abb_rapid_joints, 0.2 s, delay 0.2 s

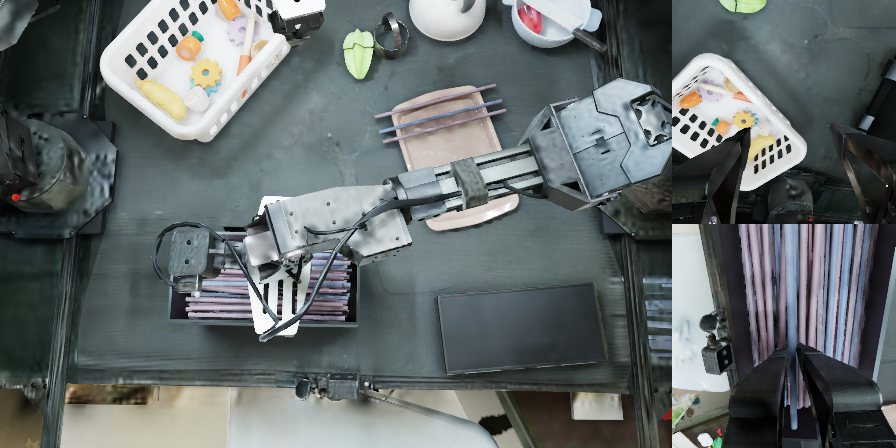R joints 16 41 -50 3 87 19, -184 79 163, -10 17 -98, 99 -1 -10, 4. L joints 16 16 -33 0 106 -1, 116 65 280, 1 0 -100, -96 -27 -1, 61. Camera -250 -8 838, 21 3 -98, 1 -100 -3
T_ROB_R: MoveAbsJ [16.4,40.8,-49.9,2.8,86.9,18.6], vmax, fine, tool0;
T_ROB_R: g_MoveTo 3.8;
T_ROB_L: MoveAbsJ [15.7,16.4,-32.8,-0.1,106.1,-0.9], vmax, fine, tool0;
T_ROB_L: g_MoveTo 61.5;

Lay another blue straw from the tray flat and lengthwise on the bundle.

T_ROB_R: MoveAbsJ [16.8,38.5,-43.5,2.7,82.4,18.7], vmax, fine, tool0;
T_ROB_R: g_MoveTo 0.0;
T_ROB_L: g_MoveTo 61.3;
